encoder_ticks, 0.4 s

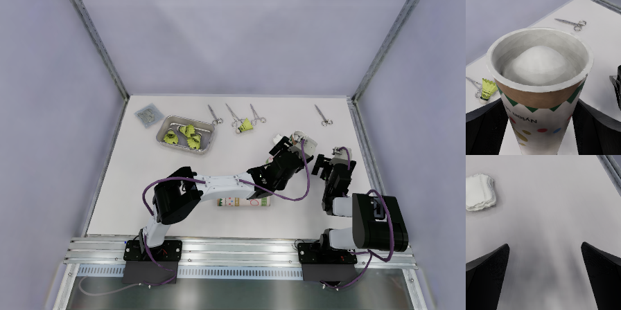R joints -5 79 10 53 9 1, 332 -360 70, 93 -24 -29, -24 -97 4, 84. L joints -69 117 85 19 -41 10, 315 -176 211, 88 -45 -16, -48 -83 -30, 65. Camera -171 16 963, 52 1 -86, 1 -100 -1
1992,2949,2160,2651,2156,2056,84,1262,3375,3016,2269,1581,2162,65

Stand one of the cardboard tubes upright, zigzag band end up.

1992,2949,2160,2651,2156,2056,84,1178,3442,2933,2591,1382,2100,50
